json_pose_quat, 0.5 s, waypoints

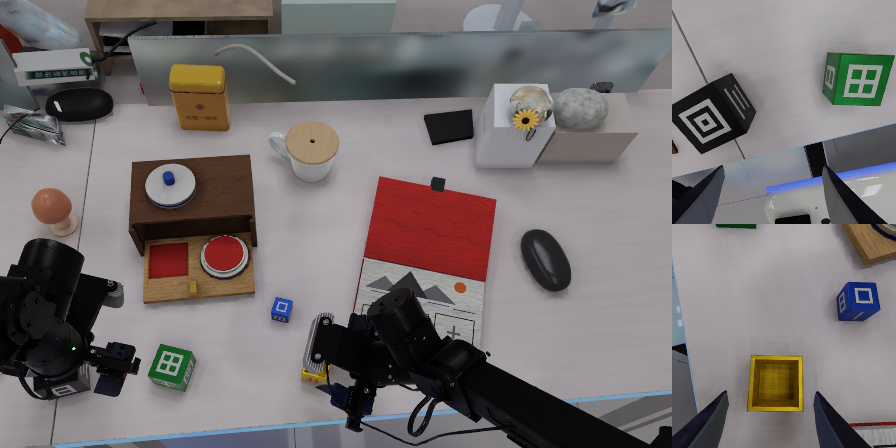R 260 -45 45, 20 61 -76, 95 -30 0, 59. L 248 269 119, 4 -1 -100, -25 -97 0, 69. Camera 30 15 865, 49 -9 -86, -7 -100 7
{"right": {"position": [0.260, -0.045, 0.045], "rotation": [0.202, -0.758, -0.555, -0.278], "gripper": 0.059}, "left": {"position": [0.248, 0.269, 0.119], "rotation": [0.003, 0.992, -0.126, 0.020], "gripper": 0.069}}

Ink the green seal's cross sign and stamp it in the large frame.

{"right": {"position": [0.249, -0.167, 0.096], "rotation": [0.136, -0.857, -0.384, -0.316], "gripper": 0.060}, "left": {"position": [0.294, 0.173, 0.082], "rotation": [-0.025, 0.974, -0.149, -0.168], "gripper": 0.070}}
